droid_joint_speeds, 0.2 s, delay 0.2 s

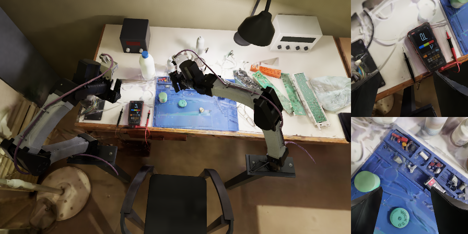R joints 56 124 102 -15 14 9, 361 37 126, 63 51 -58, 63 -78 1, 70. L joints -25 56 62 -54 0 0, 224 324 212, 61 -28 -74, -42 -91 0, 75. Camera -238 25 984, 42 2 -91, 6 -100 1

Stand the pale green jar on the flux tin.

[0.22, 0.20, 0.33, -0.28, 0.13, 0.17, 0.21, 0.00, 0.00, 0.00, 0.00, 0.00, 0.00, 0.14]
